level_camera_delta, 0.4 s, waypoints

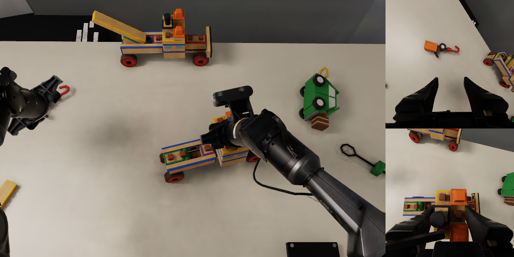R 94 692 325, -12 90 43, 97 1 23, 63. L -353 718 402, 0 90 44, 65 -33 68, 58. Camera 865, 1 90 43, 100 -1 0

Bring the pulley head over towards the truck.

R496492506505498502488 L415560525491521543501
